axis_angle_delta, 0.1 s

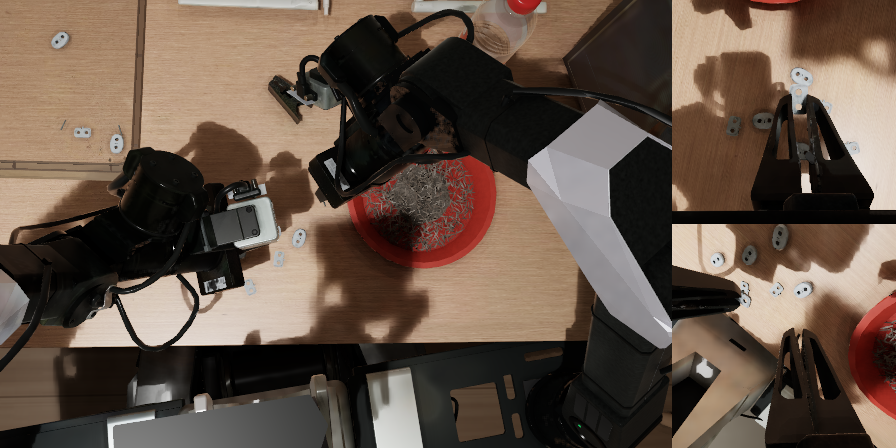R 258 -85 105, -21 44 -87, 36 -79 -49, 2. L 227 -14 79, 6 -70 -71, -100 -9 0, 8. Camera 149 -19 850, 10 -9 -99, -14 -99 8

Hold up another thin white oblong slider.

right position: -0.5 1.1 -0.3; rotation: 0.55 0.35 -0.76 2.8; gripper: 0.0
left position: 0.3 0.1 0.3; rotation: -0.09 -0.10 0.99 5.0; gripper: 0.3
